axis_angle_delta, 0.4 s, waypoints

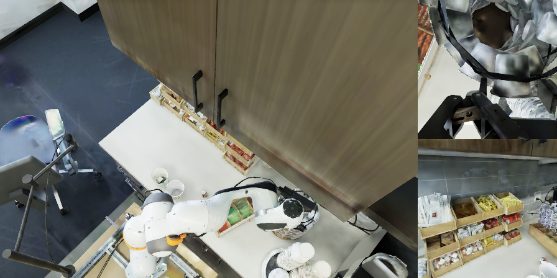R 477 -426 246, 17 -9 -98, 6 -99 10, 63. Camera -15 -375 1722, 35 29 -89, 64 -77 0

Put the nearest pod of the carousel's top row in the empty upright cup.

position: 0.1 -0.1 0.1; rotation: -0.16 -0.99 0.02 0.6; gripper: 2.0
